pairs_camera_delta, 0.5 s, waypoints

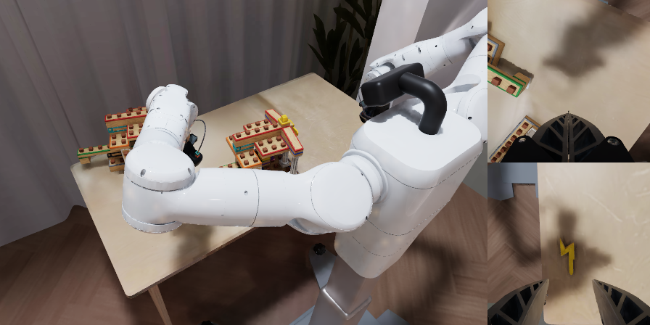R 482 -114 1321, 18 62 77, -58 -56 59, 42. L -187 26 1013, -9 60 79, -58 61 -53, 0. Camera 957, 0 -70 -71

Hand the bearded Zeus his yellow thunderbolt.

R: position x=+5 y=+16 z=+17 rotation rx=+2.5 ry=-0.8 rz=-3.0 grip=+1 | L: position x=-10 y=+6 z=-5 rotation rx=+0.7 ry=-0.7 rz=-0.4
